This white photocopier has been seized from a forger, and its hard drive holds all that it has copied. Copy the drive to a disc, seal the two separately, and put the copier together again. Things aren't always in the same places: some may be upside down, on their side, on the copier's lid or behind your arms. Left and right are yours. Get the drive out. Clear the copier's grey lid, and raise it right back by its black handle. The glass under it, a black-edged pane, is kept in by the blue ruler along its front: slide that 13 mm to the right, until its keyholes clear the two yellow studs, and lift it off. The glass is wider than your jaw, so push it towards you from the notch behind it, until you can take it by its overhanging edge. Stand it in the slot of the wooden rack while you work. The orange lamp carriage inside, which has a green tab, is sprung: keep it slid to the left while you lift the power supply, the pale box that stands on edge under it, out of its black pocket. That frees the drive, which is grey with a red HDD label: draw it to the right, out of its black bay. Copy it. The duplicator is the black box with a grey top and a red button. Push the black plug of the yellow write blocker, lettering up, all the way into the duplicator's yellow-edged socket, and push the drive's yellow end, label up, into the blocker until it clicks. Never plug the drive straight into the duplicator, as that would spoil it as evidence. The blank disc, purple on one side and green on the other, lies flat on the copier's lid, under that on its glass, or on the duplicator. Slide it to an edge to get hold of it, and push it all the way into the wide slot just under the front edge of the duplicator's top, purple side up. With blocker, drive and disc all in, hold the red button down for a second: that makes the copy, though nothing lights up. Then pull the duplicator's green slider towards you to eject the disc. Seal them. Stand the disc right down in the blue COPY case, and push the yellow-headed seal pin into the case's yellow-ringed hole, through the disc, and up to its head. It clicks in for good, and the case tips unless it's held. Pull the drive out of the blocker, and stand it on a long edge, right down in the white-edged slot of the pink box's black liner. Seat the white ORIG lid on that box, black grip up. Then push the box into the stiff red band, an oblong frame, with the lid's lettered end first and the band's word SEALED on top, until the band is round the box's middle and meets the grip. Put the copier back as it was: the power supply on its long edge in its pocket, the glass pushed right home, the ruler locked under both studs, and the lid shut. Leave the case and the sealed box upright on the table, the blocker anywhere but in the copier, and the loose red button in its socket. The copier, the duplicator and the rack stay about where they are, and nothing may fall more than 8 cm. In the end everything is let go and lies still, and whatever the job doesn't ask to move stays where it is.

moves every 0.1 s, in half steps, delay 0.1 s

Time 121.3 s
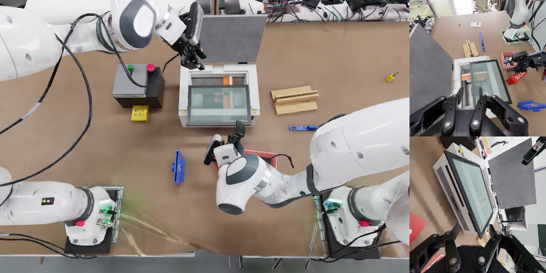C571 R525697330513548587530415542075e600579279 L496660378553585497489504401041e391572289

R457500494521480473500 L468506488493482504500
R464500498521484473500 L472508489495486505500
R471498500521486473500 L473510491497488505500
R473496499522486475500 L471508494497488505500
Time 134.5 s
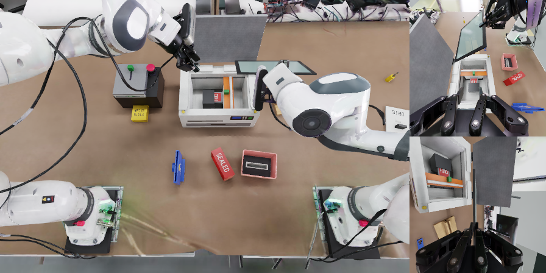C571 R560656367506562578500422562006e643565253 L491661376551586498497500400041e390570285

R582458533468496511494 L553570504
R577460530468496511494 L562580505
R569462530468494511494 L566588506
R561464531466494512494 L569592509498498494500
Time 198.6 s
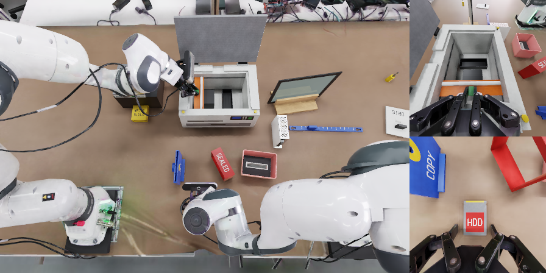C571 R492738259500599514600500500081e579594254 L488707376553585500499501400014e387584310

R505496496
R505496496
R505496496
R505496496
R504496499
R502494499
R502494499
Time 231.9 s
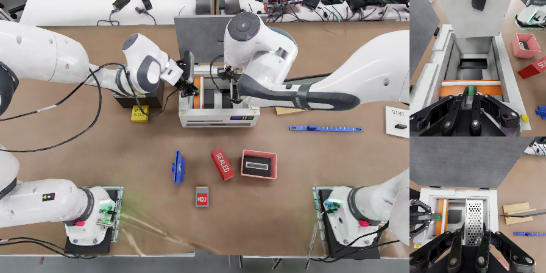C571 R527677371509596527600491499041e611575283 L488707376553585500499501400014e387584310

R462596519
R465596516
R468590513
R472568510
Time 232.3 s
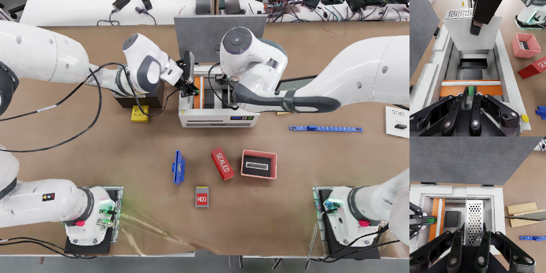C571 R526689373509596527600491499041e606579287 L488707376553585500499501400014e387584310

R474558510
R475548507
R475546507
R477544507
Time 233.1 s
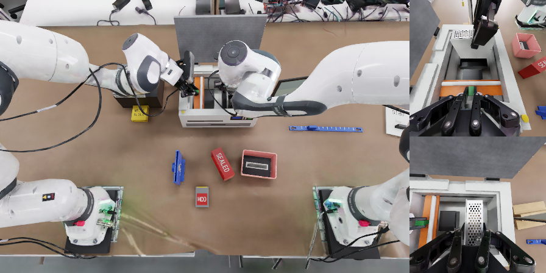C571 R525699373509596527600491499041e603582289 L488707376553585500499501400014e387584310

R477540507
R477538507
R477532507
R477526507
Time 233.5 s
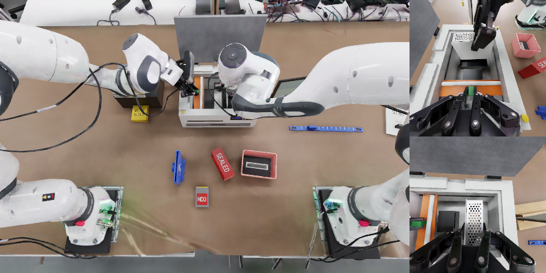C571 R525701373509596527600491499041e602583290 L488707376553585500499501400014e387584310

R477522507
R477518507
R481518505
R484514502
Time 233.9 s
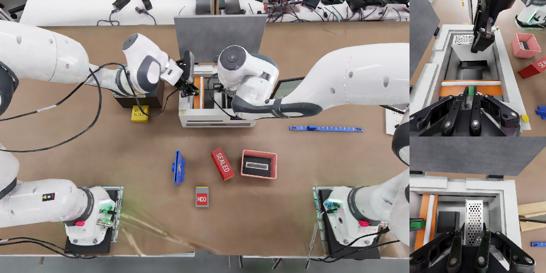C571 R524703374508596528600492499041e601584291 L488707376553585500499501400014e387584310

R487506504
R491498505
R495494504
R501494502
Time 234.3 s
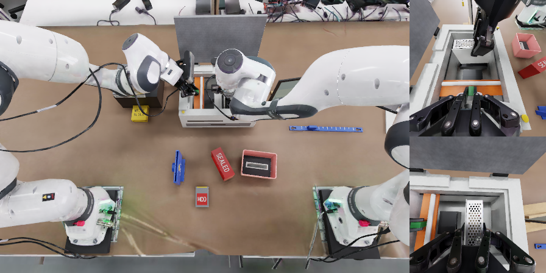C571 R522705374508595529600492500041e599585291 L488707376553585500499501400014e387584310

R504496499
R506500498
R505500496
R505500496
R503500497
R503500497
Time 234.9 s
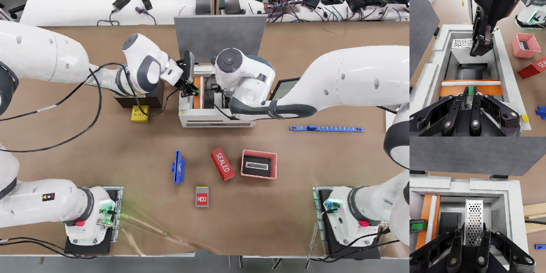C571 R522704375508595529600492500041e599585291 L488707376553585500499501400014e387584310

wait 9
R499506498498500499490
R496512499
R496518499
R492522500
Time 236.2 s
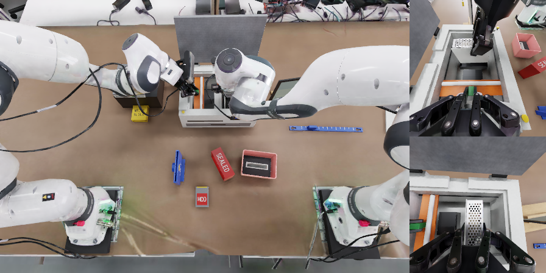C571 R523705374509595529600491499041e599585291 L488707376553585500499501400014e387584310

R492526500
R492528500
R488528503
R487526506
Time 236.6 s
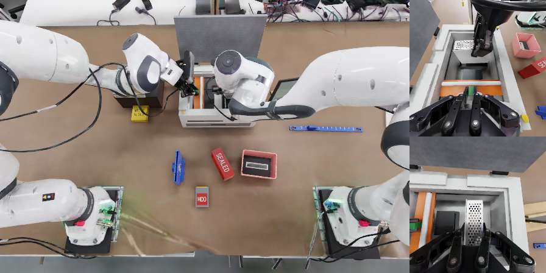C571 R523707374510595528599490500041e598586292 L488707376553585500499501400014e387584310

R484522511
R482518516
R481516520
R479514523
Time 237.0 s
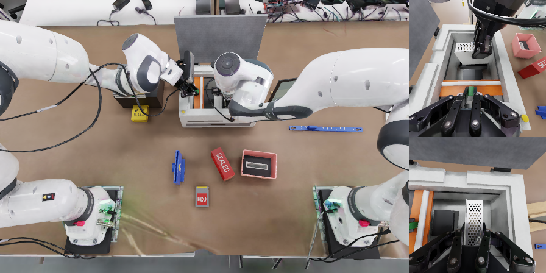C571 R523709374510596528599489500041e597587292 L488707376553585500499501400014e387584310

R485518521502500506490
R488520518503500510490
R494524514505500511490
R499526511505500511490
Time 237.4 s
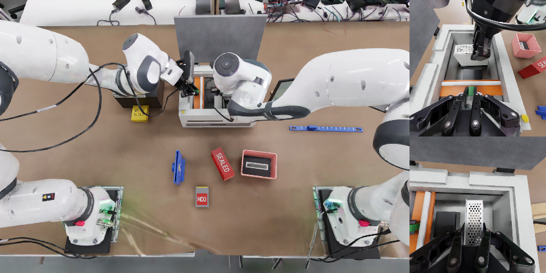C571 R522710375509596528600491500041e597588293 L488707376553585500499501400014e387584310

R502526508505500511490
R503524503505500511490
R503524503505500511490
R502522501507500510490
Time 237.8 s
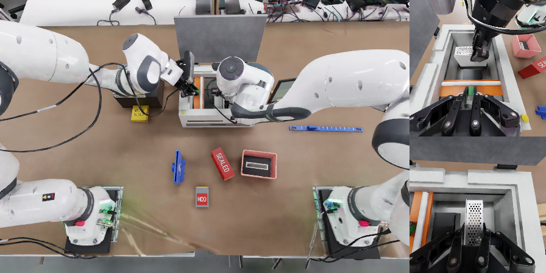C571 R522713375505595530600495500041e597588293 L488707376553585500499501400014e387584310

R502522501507500509490
R502522499506500507490
R502518501504500505490
R500520500
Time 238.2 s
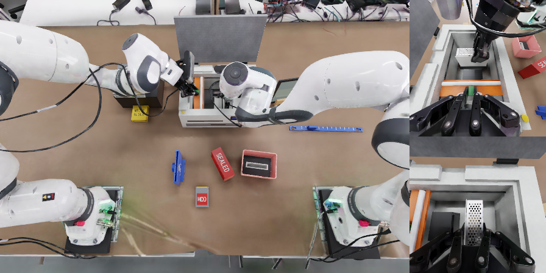C571 R523716375503595532600497499041e597588293 L488707376553585500499501400014e387584310

R499522502
R499520502505500503490
R499518502
R497514503
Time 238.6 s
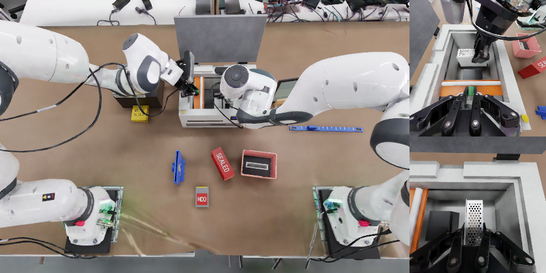C571 R523717374502594533600498499041e596588293 L488707376553585500499501400014e387584310

R497510505
R497510505
R499508504
R501508504
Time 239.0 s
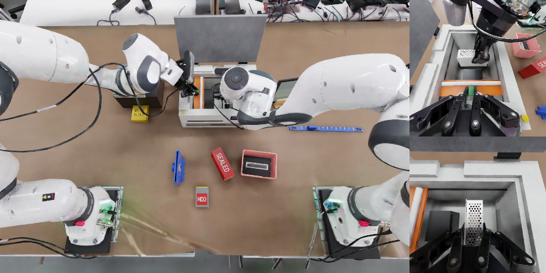C571 R523718374502594534600499499041e596588293 L488707376553585500499501400014e387584310

R501508504
R501508504
R501508504
R501504502
R501500498
R501500498
R501500498
R501500498500500500521
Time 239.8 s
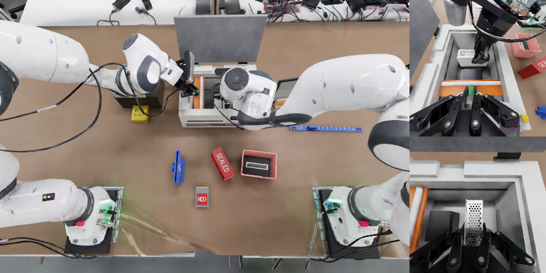C571 R523718374501594534600499499041e596588293 L488707376553585500499501400014e387584310

R501500498500500500521
R501500498500500500521
R501500498500500500515
R503500497
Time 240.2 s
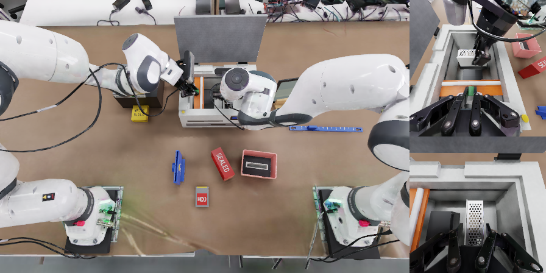C571 R522718374501594535600499500061e596588293 L488707376553585500499501400014e387584310

R503500497
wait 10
R502478491
R502456485
R501430475
R503410466
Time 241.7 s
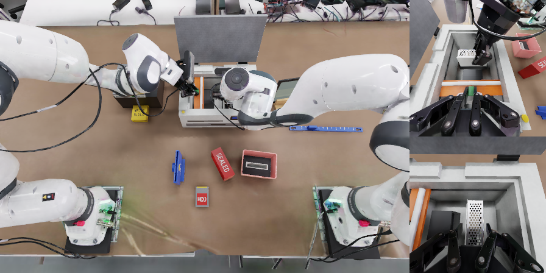C571 R522716374501594535600499500062e597587292 L488707376553585500499501400014e387584310

R507404460498496499500
R513404459495492497500
R531412468490478494500
R544420479487464489500
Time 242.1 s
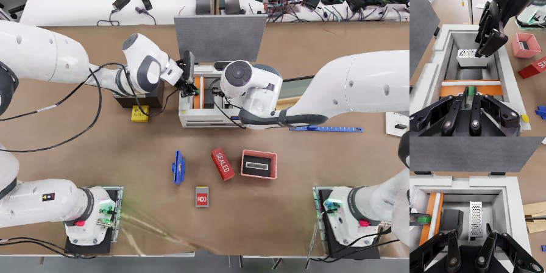C571 R523702371502593536600498501062e603581287 L488707376553585500499501400014e387584310

R557430490482456487500
R566436498482450487500
R569444501480448487500
R569450501480446489500
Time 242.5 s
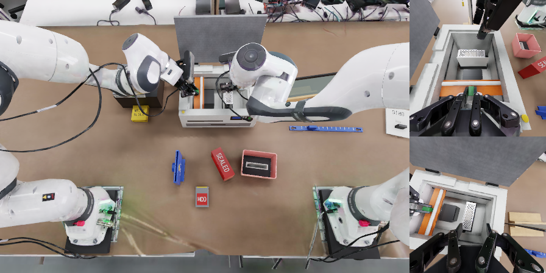C571 R531691371503595532597490521062e611575284 L488707376553585500499501400014e387584310

R571458501480446489500
R571462501481444491500
R573466502481444491500 L518500499
R575468501481444493500 L541500499
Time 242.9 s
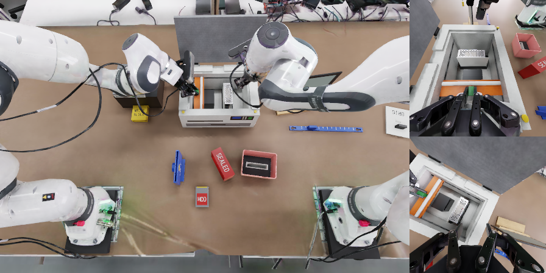C571 R543685373503597525587485547062e619572281 L488707376553585500499501400014e387584310

R578470505482444495500 L566500498
R578472505482444495500 L589500498
R583476506482444497493 L605500497496502501490
R583478508482444497493 L617500496
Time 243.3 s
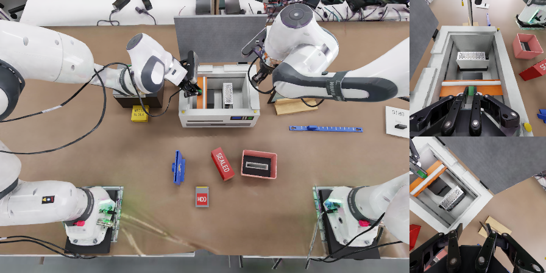C571 R556681376504598519570484569061e624570279 L492707376552585500498501400014e390585310

R557484503485460500493 L597500497
R557484503486460502500 L597500497
R559484504486456502500 L596500495493502498490
R546486501488464503500 L584500497494502500490
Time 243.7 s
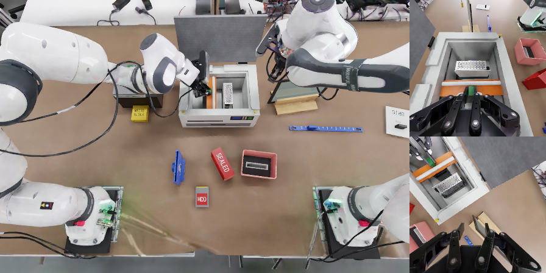C571 R568679378504599514553486584055e629569278 L503707376552585500498501400014e397587312

R557484504489462505500 L588500496494502500490
R566484504487458506500 L591500497
R552486500489462505500 L580500496
R561486501489460505500 L576500497
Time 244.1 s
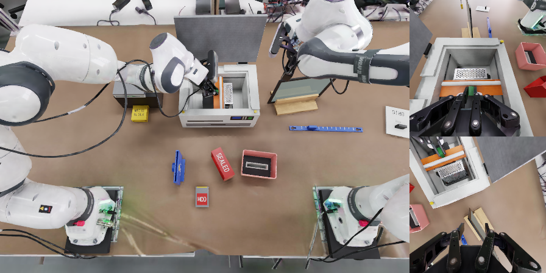C571 R578678380504599510536489593055e631568277 L510707376552585500498501400015e401590313

R565488500487456506500 L570500497
R549490498488464508500 L562500497
R554492499490464507500 L551500496
R550494500490464507500 L541500497
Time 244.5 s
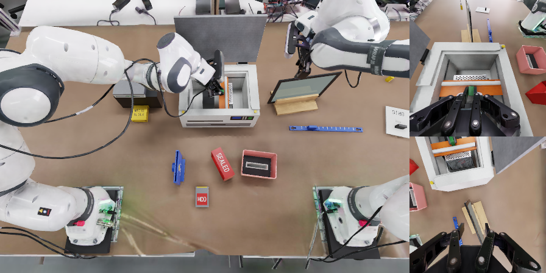C571 R589678381505600505519494598055e634568276 L516707376552585499498500400015e404592314

R545494498490464509500 L534500496
R539496497490466509500 L532500497
R530496498493472510500 L532500497
R522496496493476510500 L532500497
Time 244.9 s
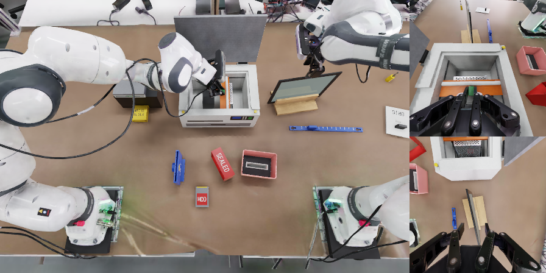C571 R598678381505600502503498600055e636567276 L516707376553585499498500400015e404592314

R515496494494478510500 L532500497
R507494494494482510500 L532500497
R505494495496484509500 L532500497
R505494496496486509500 L532500497
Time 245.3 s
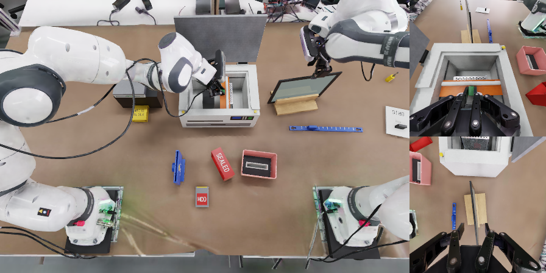C571 R603679381505600500494500600055e636567276 L516707376553585499498500400015e404592314

R507494496496486509500 L532500497
R510494497494484510500 L532500497
R503492497496488509500 L532500497
R498492499497490511500 L532500497
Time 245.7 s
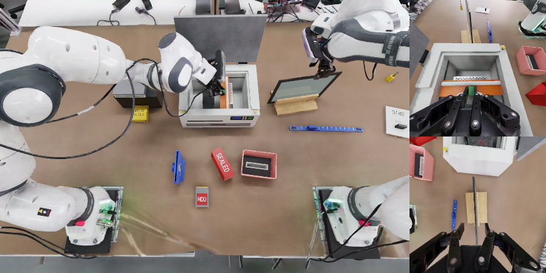C571 R605680381505600499489502599055e637567276 L516707376553585499498500400015e404592314

R491490498499494511500 L532500497
R489490497499494511500 L532500497
R489490499499496511500 L532500497
R487490499499496511500 L532500497
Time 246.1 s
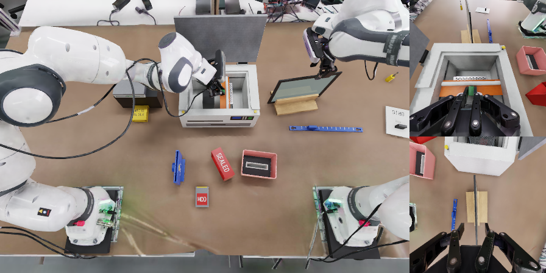C571 R606680381505600499488502599055e637567276 L517707376553585499498500400015e404592314

R492492500498496509500 L532500497
R494494500499496504500 L532500497
R496496499 L532500497
R496500499 L532500497
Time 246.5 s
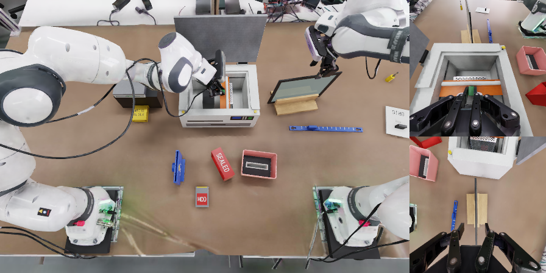C571 R605679381501600498486502599055e638567275 L517707376553585499498500400015e404592314

R496500499 L532500497
L532500497
L532500497
L532500497
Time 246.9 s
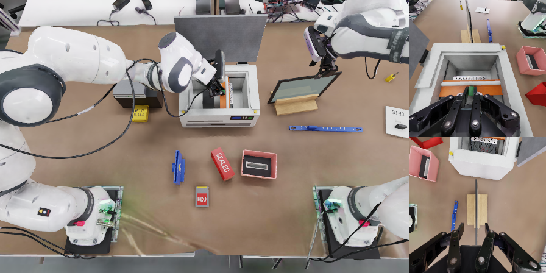C571 R604678380501600498486502599055e637567275 L516707376553585499498500400015e404592314

L526500497
L520500498
L514500498
L508500500
L502500499498500501490
L498500501
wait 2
L502500499500500500526
L502500499500502500526
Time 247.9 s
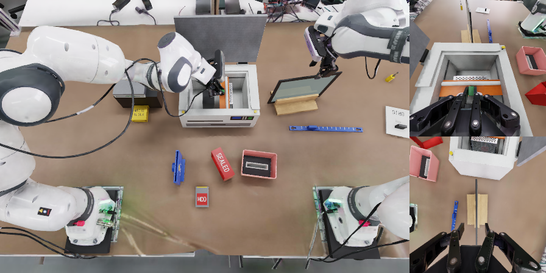C571 R604678380501600498486502599055e638567275 L516707376553585499498500400015e404592314

L504500501500502500526
L504500505502500499516
L502502514
L502504514
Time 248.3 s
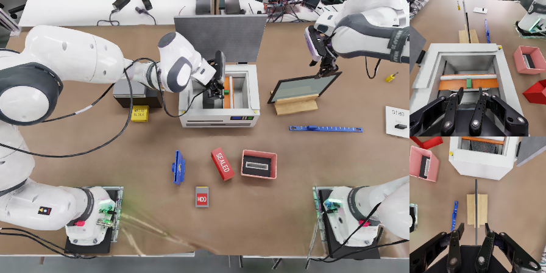C571 R604678380501600498486502599055e638567275 L516706374552585497496499400041e403592314

L503504512
L505504509
L507504509
L506504507
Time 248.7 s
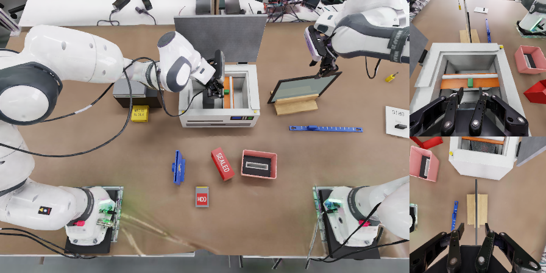C571 R604678380501600498486502599055e638567275 L516706375552585498497500400041e403592314

L505506505
L505506503
L504504501
L504502501
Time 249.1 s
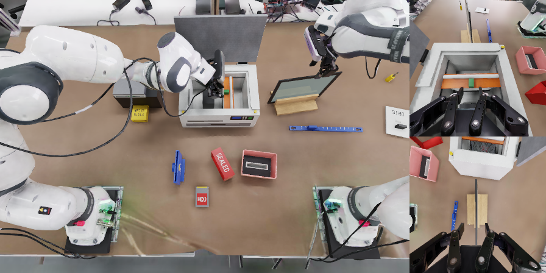C571 R604678380501600498486502599055e637567275 L516707376553585499498500400041e403593315

L504498501
L504498501
L504496501
L504496501
L504498501
hold
